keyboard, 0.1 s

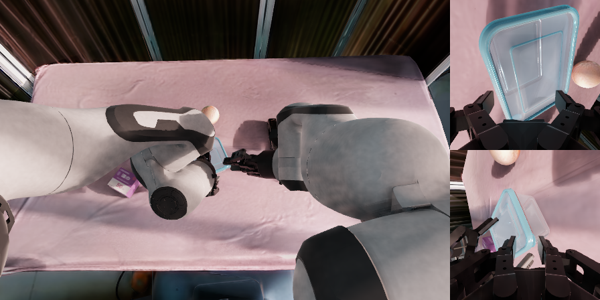R 17 775 292, -77 60 23, 57 80 -18, 30. L -42 786 297, 20 82 54, -24 -50 83, 80. Camera 846, -1 92 40, 100 1 0

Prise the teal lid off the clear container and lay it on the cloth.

R> x1
